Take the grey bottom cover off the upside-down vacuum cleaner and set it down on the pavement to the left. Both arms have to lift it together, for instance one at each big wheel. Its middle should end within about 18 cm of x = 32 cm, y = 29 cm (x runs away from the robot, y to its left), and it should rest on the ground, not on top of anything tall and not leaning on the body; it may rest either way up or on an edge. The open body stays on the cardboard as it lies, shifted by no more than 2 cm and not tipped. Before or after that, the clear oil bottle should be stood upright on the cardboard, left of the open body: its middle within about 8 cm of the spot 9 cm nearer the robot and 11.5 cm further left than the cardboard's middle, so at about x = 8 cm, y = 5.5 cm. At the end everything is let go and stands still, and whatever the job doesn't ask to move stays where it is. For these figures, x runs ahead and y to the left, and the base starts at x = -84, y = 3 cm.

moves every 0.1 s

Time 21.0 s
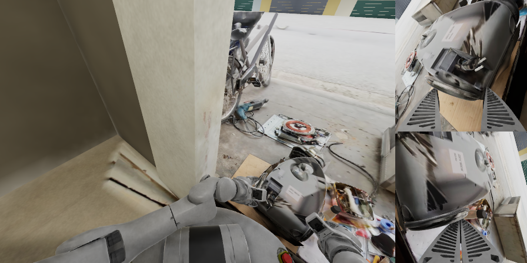C540 R617671308547568557567431527000e572586182 L565677345562570534481556419103e438599278 E500542

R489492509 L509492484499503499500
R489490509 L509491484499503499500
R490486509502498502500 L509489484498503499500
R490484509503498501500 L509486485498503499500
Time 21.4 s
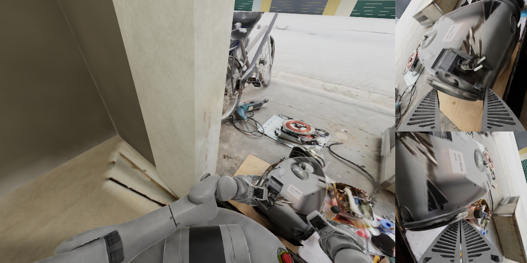C540 R617667308547568556567431527000e573586182 L565674344562571535481556419103e437599278 E500542

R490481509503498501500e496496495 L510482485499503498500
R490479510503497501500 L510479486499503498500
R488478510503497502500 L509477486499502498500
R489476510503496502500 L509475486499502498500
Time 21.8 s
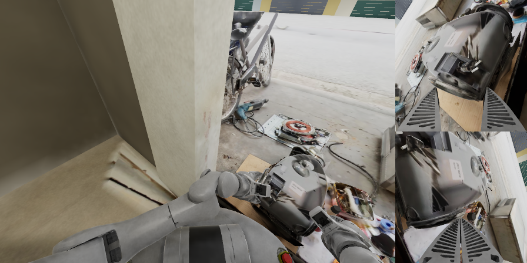C540 R614659310545566559567431526000e573584181 L566666342563569534481557420103e437599278 E500542

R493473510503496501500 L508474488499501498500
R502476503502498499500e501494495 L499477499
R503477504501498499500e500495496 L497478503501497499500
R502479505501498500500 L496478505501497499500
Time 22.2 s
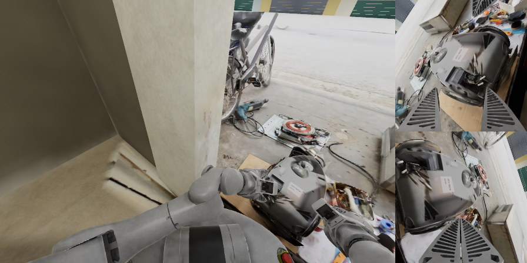C540 R613650314542565563567430527000e574582179 L568657340565568535482557420103e436599278 E500542

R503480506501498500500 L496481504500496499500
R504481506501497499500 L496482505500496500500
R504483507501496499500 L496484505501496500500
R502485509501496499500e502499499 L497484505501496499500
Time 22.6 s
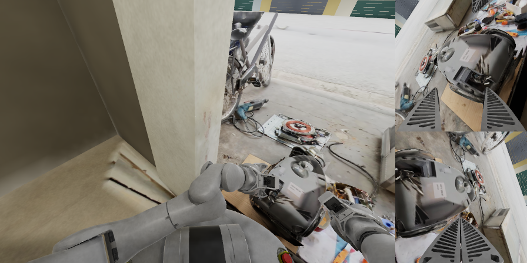C540 R614643317540564566565430529000e578581179 L566650343563567539487558420103e437599278 E500542

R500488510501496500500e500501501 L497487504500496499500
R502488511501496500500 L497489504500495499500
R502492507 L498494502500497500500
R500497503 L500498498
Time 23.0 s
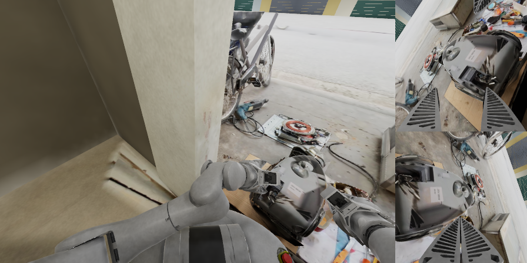C540 R614639320537563568564429531000e578582180 L565647344562567542491559420103e437599278 E500542

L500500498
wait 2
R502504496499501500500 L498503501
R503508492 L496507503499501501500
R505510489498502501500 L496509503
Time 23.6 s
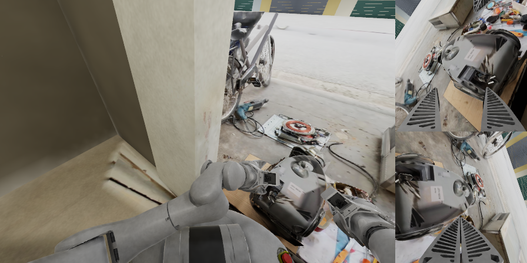C540 R614640319537564568564430531000e578581179 L565648344561567541490558419103e437599279 E500542

R505511487498502501500 L496510503498502501500
R506511487498503501500 L497510503498503501500
R506512487498503500500 L496510504499503501500
R504508492 L497507502
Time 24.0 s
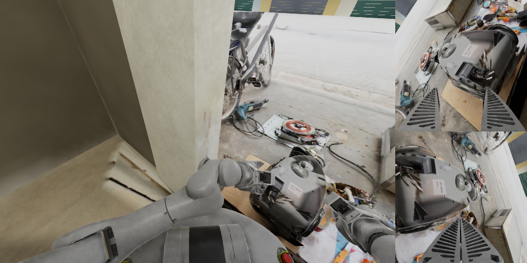C540 R617644315539565565565431530000e576580178 L563651345562569538486557419103e436598280 E500542

R503509491498502501500 L497507502499501501500
R503512489498502501500 L497509503498502501500
R504514487497502501500e489499497 L497510503
R505513488498502500500 L497511503499502501500
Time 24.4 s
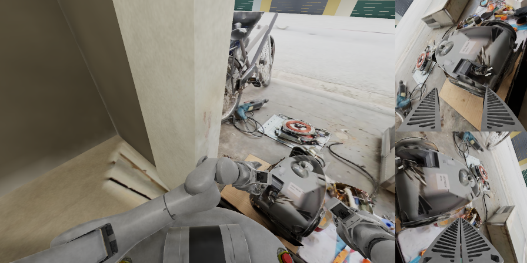C540 R617648312539567563567432531000e573580177 L562655346561570536484556418103e435597281 E500542

R506512490498502500500 L497512503
R506511491 L497510504499502501500
R505512491498502500500 L498511503
R505514491498502501500 L498511503498502501500
